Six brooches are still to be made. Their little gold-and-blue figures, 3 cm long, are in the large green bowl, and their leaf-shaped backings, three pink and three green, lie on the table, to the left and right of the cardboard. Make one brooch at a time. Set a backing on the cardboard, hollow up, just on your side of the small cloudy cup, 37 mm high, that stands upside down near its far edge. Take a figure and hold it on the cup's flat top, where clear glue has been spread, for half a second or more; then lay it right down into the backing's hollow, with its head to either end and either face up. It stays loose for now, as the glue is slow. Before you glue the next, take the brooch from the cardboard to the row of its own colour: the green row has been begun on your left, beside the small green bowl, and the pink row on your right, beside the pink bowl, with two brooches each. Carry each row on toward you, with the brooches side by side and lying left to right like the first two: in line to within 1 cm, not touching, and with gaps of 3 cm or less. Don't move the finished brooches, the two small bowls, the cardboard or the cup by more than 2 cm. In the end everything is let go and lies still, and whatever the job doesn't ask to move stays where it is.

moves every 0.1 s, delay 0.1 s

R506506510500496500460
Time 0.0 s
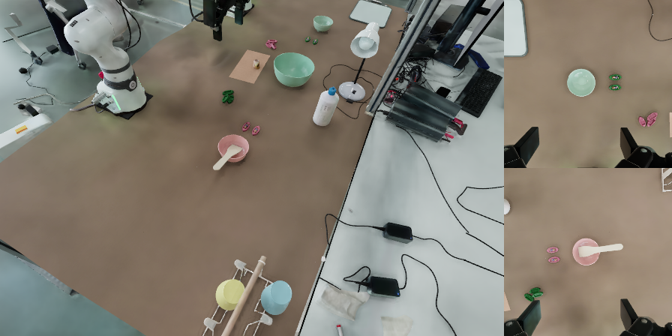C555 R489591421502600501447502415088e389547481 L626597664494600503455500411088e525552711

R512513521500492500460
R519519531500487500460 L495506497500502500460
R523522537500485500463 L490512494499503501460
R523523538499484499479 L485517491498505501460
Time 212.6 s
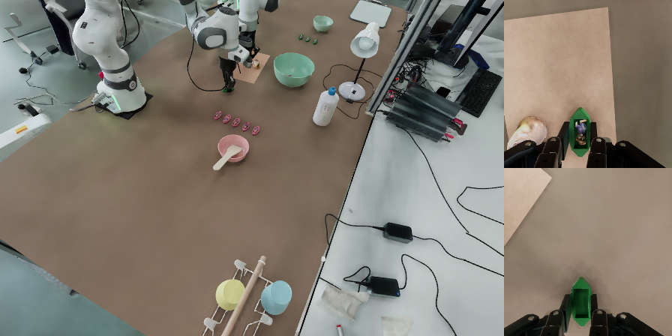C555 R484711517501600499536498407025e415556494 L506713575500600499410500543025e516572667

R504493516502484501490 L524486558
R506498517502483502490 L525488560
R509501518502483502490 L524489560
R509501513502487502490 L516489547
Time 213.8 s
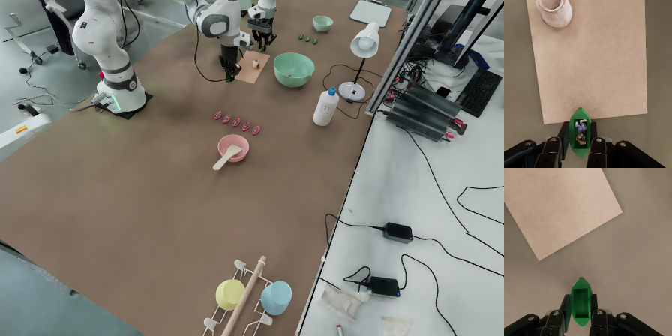C555 R486706529501600498569498428025e413555496 L529711604499600501410499543025e520560683

R513510519502486502490 L522491539
R513511520501484502490 L523491541
R513510522501482502490 L527491544500501499490
R512510519501486502490 L521491538
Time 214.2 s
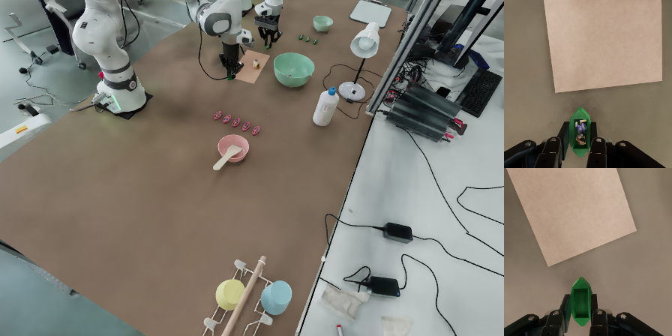C555 R487706533502600498578498438025e415556496 L537711612499600500410499543025e522559688

R513510521502486502490 L523491540
R514511522502486502490 L524492541
R515511525501484502490 L528492545
R513511521501487502490 L521492538
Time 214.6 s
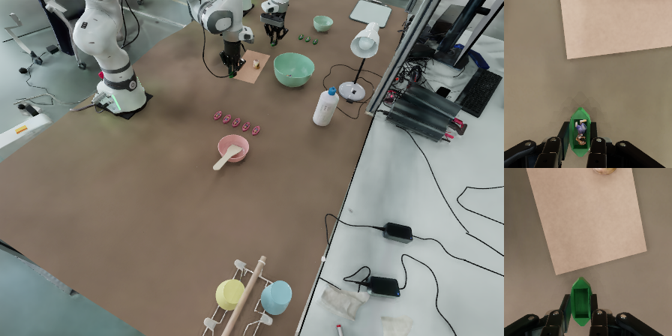C555 R489706538502600499585498448025e416557497 L546711619499600500410499543025e523557692

R515511530501491503490 L522492539
R518511538502495503490 L523492540
R521510547502496502490 L527492544
R518511539502497502490 L520493538
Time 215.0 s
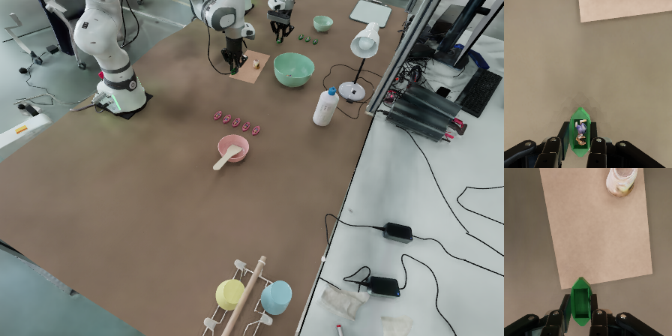C555 R491706545502600498589498454025e419559499 L555711627499600500410499544025e525556695

R519513540 L521493539
R521513540 L521493540
R525513544 L525492543
R522513536 L518492536
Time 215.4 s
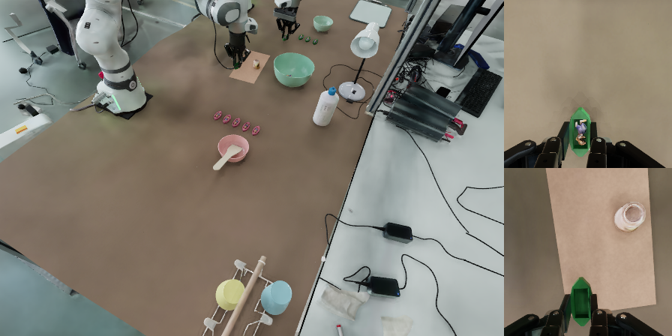C555 R494705556502600499590498456025e423562502 L563711635499600500410499544025e526555699

R523514537 L519492538
R523515535 L518493536
R523515534 L518493536
R521515531 L515493534
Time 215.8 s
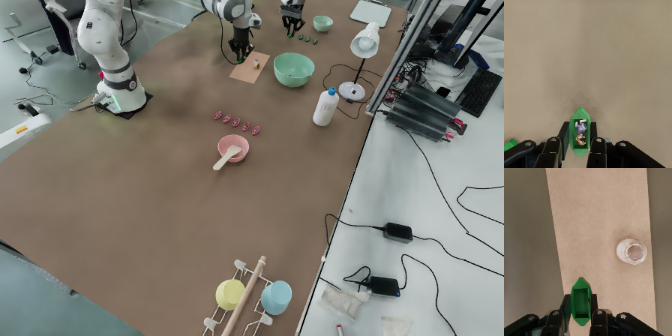C555 R498705566501600500590499456025e427565505 L572711643499600500410499544025e528555702

R519519526 L510497529
R517522520 L505501524
R516524515 L501503520
R514523512 L499505518
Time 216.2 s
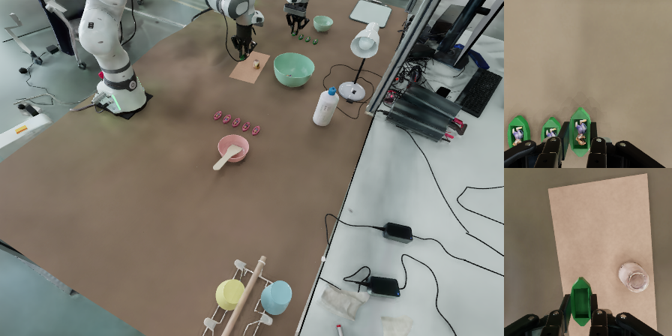C555 R501706573501600500590499456025e430569508 L577711649499600500410499543025e529555704

R513522510 L499506516
R512521507 L497508514
R510522505 L496510512
R509523503 L495512510
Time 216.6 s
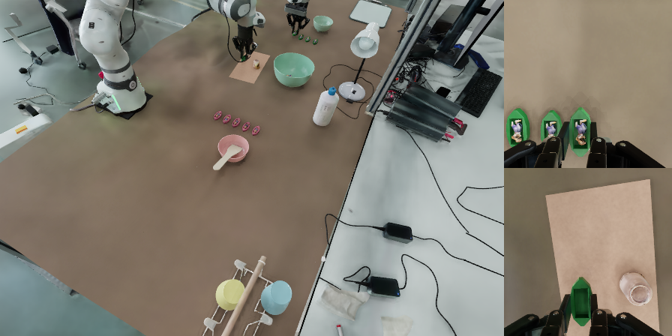C555 R503708575501600500590499456025e432572509 L578712651500600500409500542025e530556704

R509523503 L495512509
R509520503 L495509509
R509517504 L495506508
R509515504 L495503507
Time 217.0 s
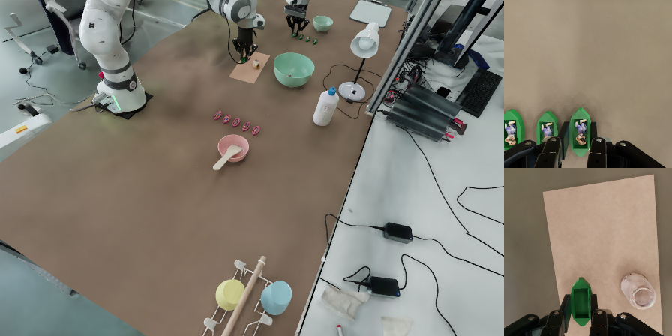C555 R503711575500600500590500456025e433573510 L578715651499600500410500543025e532557703

R509515504 L495501506
R509515504 L495501506
R508514504 L495501506
R506511504 L496501505
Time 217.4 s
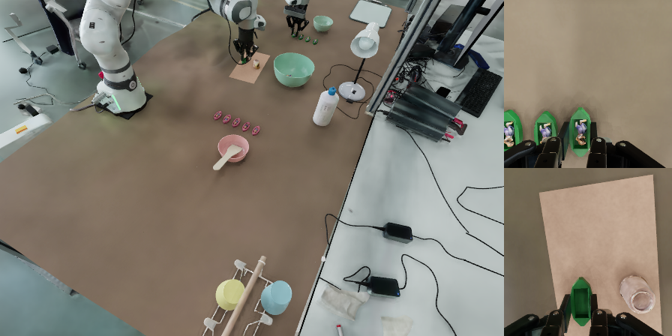C555 R504712575500600499590500456025e434574510 L578715652500600500410500544025e532557703

R504506503 L497500504
R502501502 L499499503
R501497500 L500498502
R499496499 L501497501
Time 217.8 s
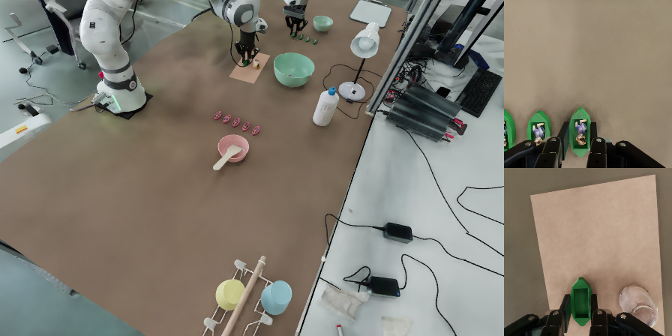C555 R505715576499600500590501456025e437577511 L577716653500600500410499544025e532557703

R498496499 L501497501
R498497499 L501497501
R498497498 L501497500
R498497498 L500497500
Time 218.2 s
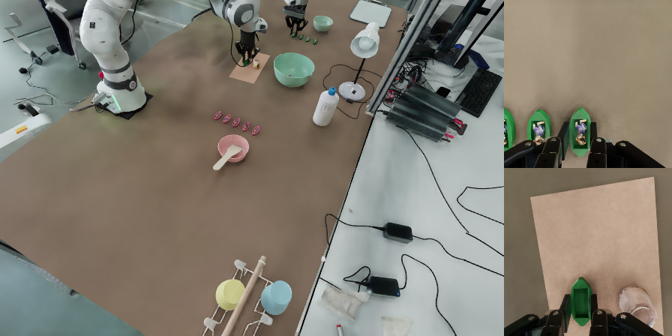C555 R505715577500600500590500456025e437577511 L577716653500600500410499543025e532557703

R498497498 L500497499
R498497498 L499498500
R498497498 L499499500
R497498497
R497499497
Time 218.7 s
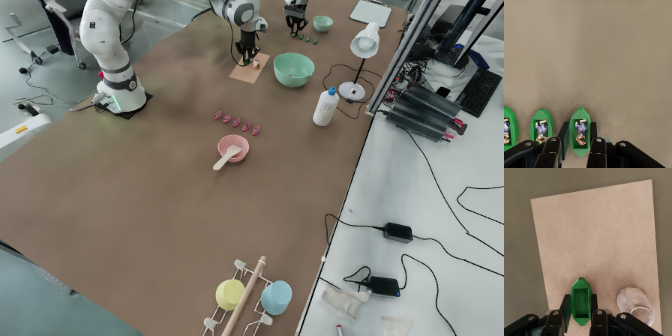C555 R506714577500600500590500456025e436577511 L578715653500600500410500543025e532557703

R497500498
R498500498
hold
hold
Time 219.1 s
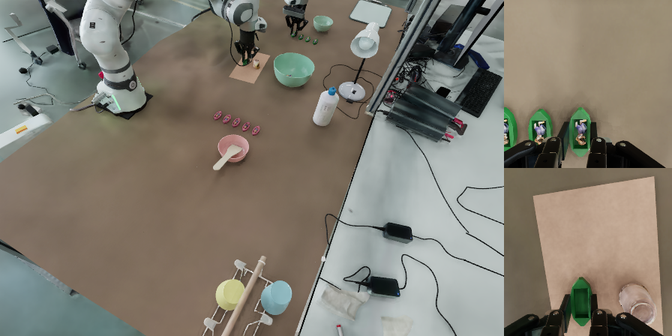C555 R505714576500600500590500456025e436576511 L577715653500600500410500543025e532557703

hold
hold
L500499500500501500514
L500499500500501500511
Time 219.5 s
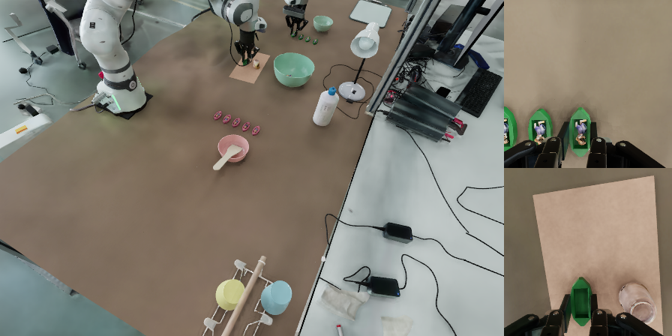C555 R505714576500600500590500456025e436576511 L577715653500600500410500543025e532557703

L500499500500501500511
L500500501500501500506
R500502501 L500487500
R500503501 L500475498
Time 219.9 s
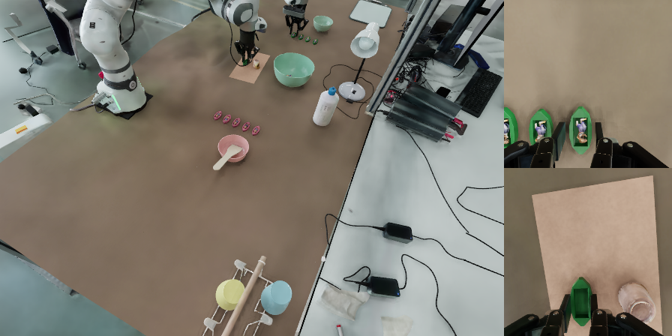C555 R505714576500600500590500456025e436576511 L577715653500600500410500544036e531556704

R500503501 L498470485501506501495
R500502501 L496469472501511501495
R500502501 L495473464500513501495
R500502501500500500514 L496480455500515502500
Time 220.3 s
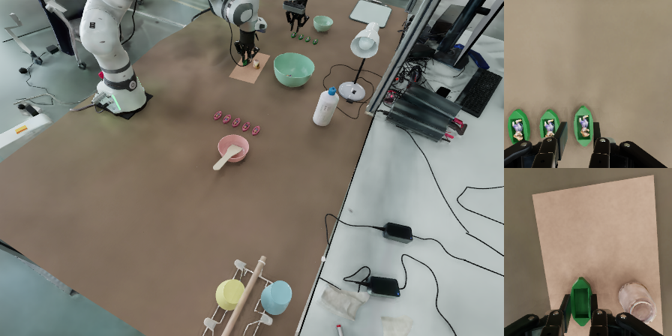C555 R505714576500600500590500456025e436576511 L576707650501600502413500549031e526553706

R500502501500500500512 L496485450500516503500
R500502501500500500512 L496489446500517503500
L496490442499518503500
L495493440500518504500
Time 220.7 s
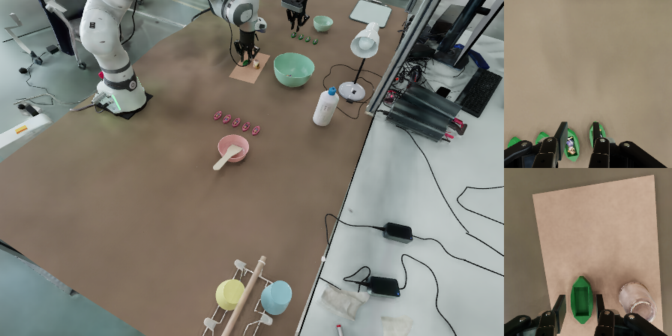C555 R505714576500600500590500456037e436576511 L575701639502600503422500562031e523553704

L495496440500518504500
R501493501 L496498440500519505500
R501485501 L497499439500519505500
R501478500 L498500440501519505500
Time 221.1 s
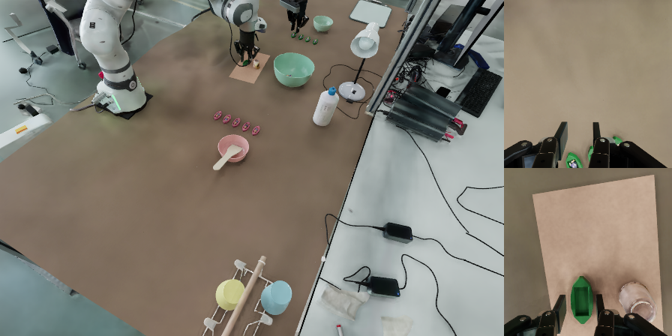C555 R505714576500600500590500456037e436576511 L572695625503600503434499575031e523554701

R500471490 L498500439501519504500
R498467479 L497500437501519504500
R494466469 L496500437500519504500
R491470458499500503500 L496500437501520504500
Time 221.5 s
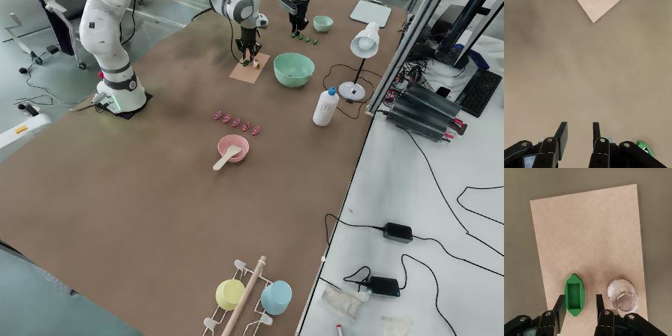C555 R507709574503600500590498456037e434573509 L571691611503600504448498585031e527556697

R489474453499500504500 L496501438501520505500
R487478451499500504500 L496501438501519505500
R487480452500499504500 L495503437501519505500
R487480453500499503500 L495505436501519504500
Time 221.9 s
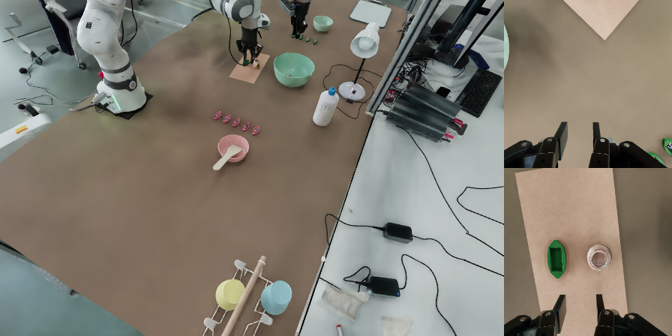C555 R508703560502600499589498455037e429567503 L570687597503600505465496593031e530561691

R488480455 L494507436501519504500
R489479456 L493510436501519505500
R490479457 L492512436501520505500
R490479457 L492513436501519505500
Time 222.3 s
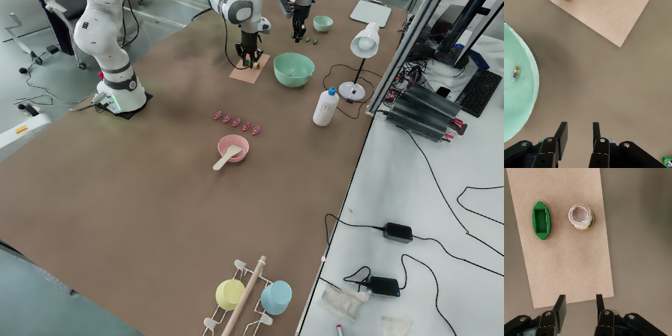C555 R507700546501600498589499455037e425562498 L568684583504600506482495598031e533567684

R491480457 L492515436501519505500
R492480458 L491517435502519505500
R492480459 L491518436502519504500
R493480459 L491529440502517504500
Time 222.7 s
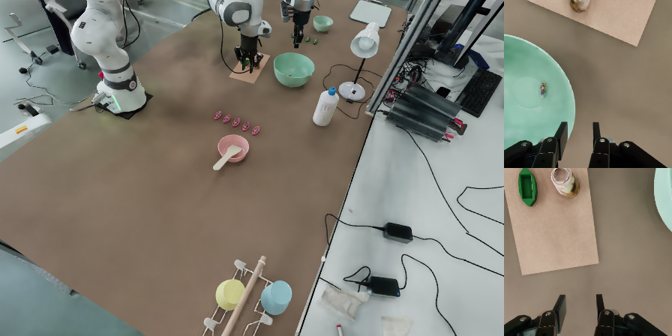C555 R506696531500600498589499455037e419558494 L566683568504600506500494600031e536575675

R493480458 L491540444501515504500
R493481459 L492548450501512504500
R493485473 L495543463501509504500
R493486478 L497544475501505504500
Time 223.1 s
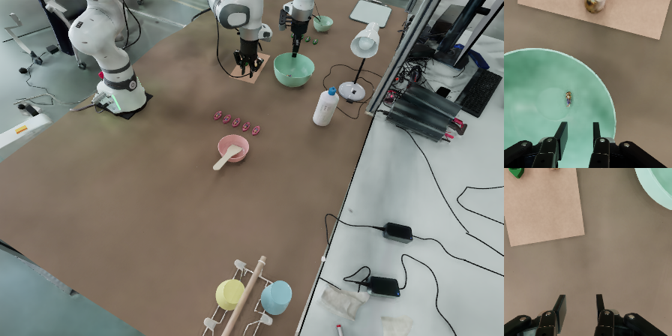C555 R506692518500600499589499455037e414555491 L563688555504600506514493599031e536587665

R494487482 L498542483501504503500
R494487483 L498540488501503502500
R495487483 L497538489501503502500
R495488484 L496535488500503501500
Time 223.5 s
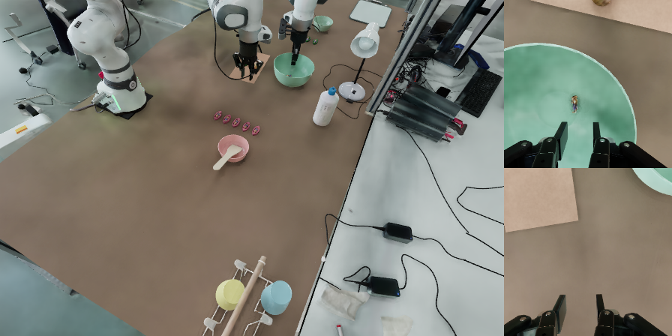C555 R505691511500600499589499455037e412554489 L564696553502600507515492599031e537594661

R495489490 L496529487500503501500
R495490493 L495528487
R494490494 L496527487
R494490493 L496528488
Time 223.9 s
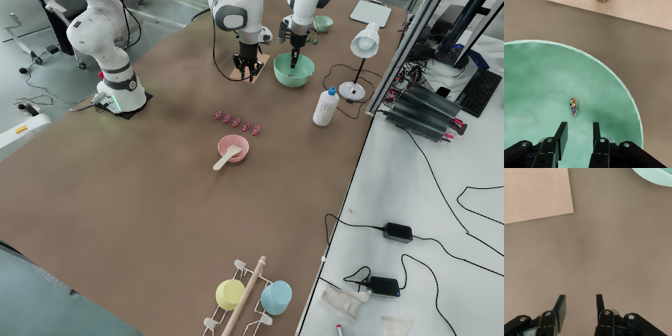C555 R506690508501600499589499455037e411553489 L564700553502600508516492598031e538596660

R494490492 L496529488
R495490491 L495530488
R495490493 L495529488
R495491495 L495526488
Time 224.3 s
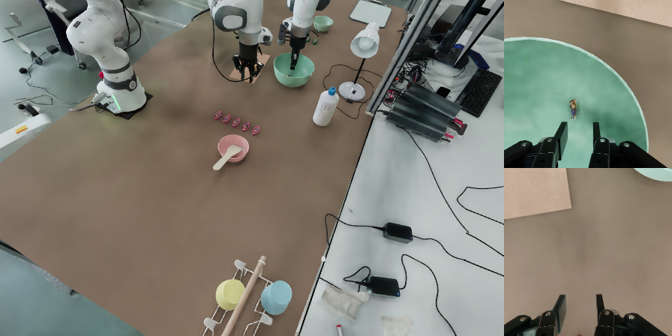C555 R506689505501600499589499455037e410553489 L564702553502600508516492598031e538598660

R494491498 L495523488
R494492500 L496520488
R494492501 L496519488
R494492501 L496518489
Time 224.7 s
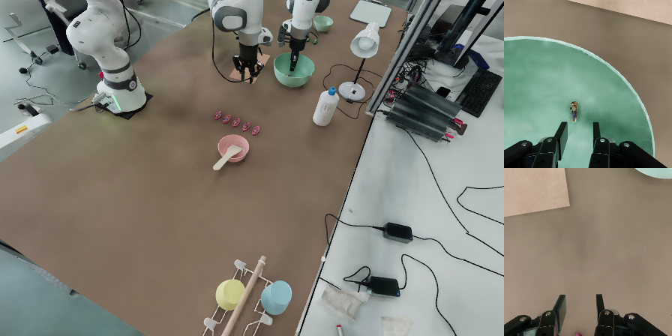C555 R506689504501600499589498455037e410553488 L563705552502600508517492598031e537599659

R494492501 L498513491
R494492500 L500507495
R495494499 L502500498
R497497500 L502496500
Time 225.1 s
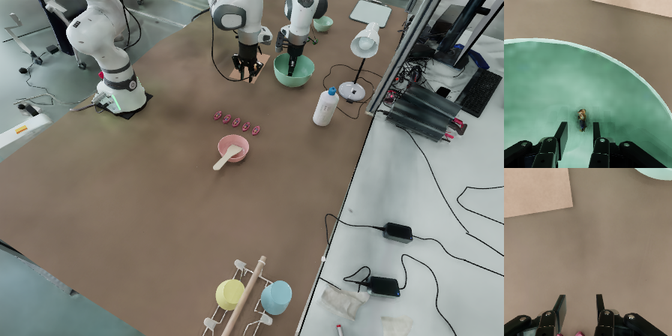C555 R505687504500600500590500456037e408552489 L562710550502600508518492598031e536603657

L500495501
L498496503
R501502501 L497498504
R501501501 L497498504
